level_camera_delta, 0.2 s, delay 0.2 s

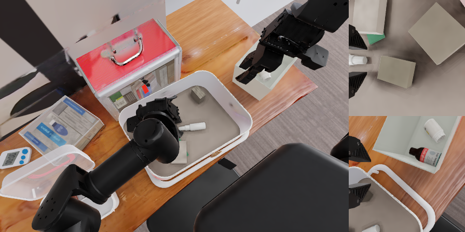R 231 590 370, -16 97 21, -34 15 -93, 40. L 16 747 222, 35 93 5, -13 0 99, 40. Camera 821, 0 94 34, 100 0 0

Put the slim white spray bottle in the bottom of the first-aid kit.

R500500500500500500501 L504516498500500500501
